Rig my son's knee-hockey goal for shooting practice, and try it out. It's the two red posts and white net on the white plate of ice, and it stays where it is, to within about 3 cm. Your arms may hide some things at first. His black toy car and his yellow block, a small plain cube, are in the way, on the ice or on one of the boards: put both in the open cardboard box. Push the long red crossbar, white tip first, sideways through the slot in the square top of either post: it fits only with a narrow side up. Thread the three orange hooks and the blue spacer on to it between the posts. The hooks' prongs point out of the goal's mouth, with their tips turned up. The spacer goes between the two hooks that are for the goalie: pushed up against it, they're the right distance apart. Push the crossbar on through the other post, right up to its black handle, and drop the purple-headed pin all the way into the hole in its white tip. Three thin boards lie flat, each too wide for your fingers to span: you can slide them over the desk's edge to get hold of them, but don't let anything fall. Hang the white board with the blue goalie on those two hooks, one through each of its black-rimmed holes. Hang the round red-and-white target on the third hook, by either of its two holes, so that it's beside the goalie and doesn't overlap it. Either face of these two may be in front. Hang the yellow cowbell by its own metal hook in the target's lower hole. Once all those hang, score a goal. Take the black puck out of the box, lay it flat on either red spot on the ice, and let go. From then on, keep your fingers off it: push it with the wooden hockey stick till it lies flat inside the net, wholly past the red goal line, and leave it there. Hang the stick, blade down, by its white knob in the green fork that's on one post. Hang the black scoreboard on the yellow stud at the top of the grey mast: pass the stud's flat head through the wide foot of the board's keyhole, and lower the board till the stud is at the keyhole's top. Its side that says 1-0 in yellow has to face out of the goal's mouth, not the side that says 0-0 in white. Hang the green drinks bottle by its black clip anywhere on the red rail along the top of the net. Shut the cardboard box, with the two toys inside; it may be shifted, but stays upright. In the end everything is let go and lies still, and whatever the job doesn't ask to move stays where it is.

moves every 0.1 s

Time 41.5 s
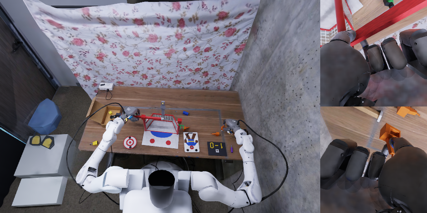C555 R624819419486598516462510408004e617764287 L453796429527595514494487599009e386776309

R457450511504484488498
R456450512505483488498
R453453511505482487498
R452454511505482487498
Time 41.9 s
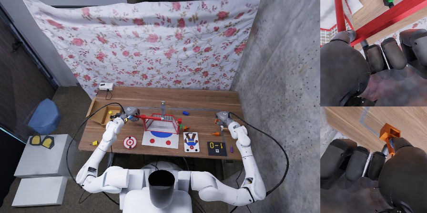C555 R605798424500598520490520403004e621756290 L453796429527595514494487599009e386776309

R449453510506481487498
R448454509507481486498
R446457507509480485498
R444460505510479484498e502487520
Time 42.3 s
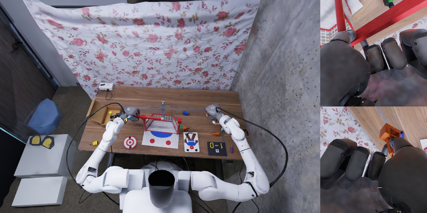C555 R584782427512594532521529406004e623747297 L453796429527595514494487599009e386776309

R441466502510478484498e501490521
R440466502512477484498
R439471501514476483498
R438479497515476482498
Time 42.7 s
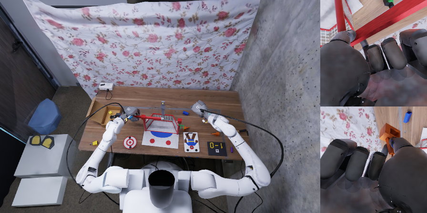C555 R560771428520583553556534425004e624741304 L453796429527595514494487599009e386776309

R439492493515477482498e500487519
R442500491516477482498e499490520
R441505490517477483498
R445510490519479483498
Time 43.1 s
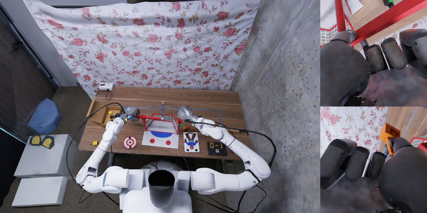C555 R537773425519562576584529455004e624738311 L453796429527595514494487599009e386776309

R449521488519480484498e491547515
R447527486519480486498e486560510
R453537484517483489498
R460546482514486491498
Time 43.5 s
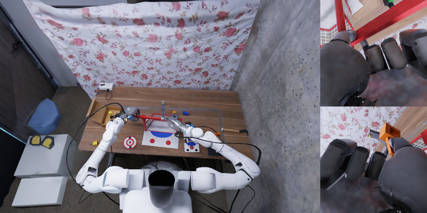C555 R519784421508534594597517485004e619755315 L453796429527595514494487599009e386776309

R468545485510490494498
R472541487506493496498
R480524494502497498498
R485510497
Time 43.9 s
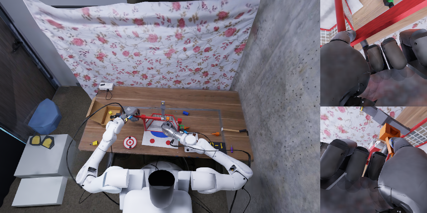C555 R510797417502526597599512495004e615765313 L453796429527595514494487599009e386776309

R493499502
R498498503
R501499502
R501500501
